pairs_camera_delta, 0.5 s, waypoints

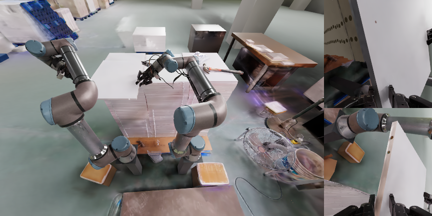R -177 -182 847, -76 58 28, -56 -37 -75, 27. L -550 -163 820, 69 61 40, 67 -32 -67, 29. Camera 567, 1 -66 -75

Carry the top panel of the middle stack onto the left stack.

R: position x=-1 y=+0 z=+0 rotation rx=+0.5 ry=-0.3 rz=-0.4 grip=+29 | L: position x=+1 y=+0 z=-1 rotation rx=+0.0 ry=-0.3 rz=+0.2 grip=+40
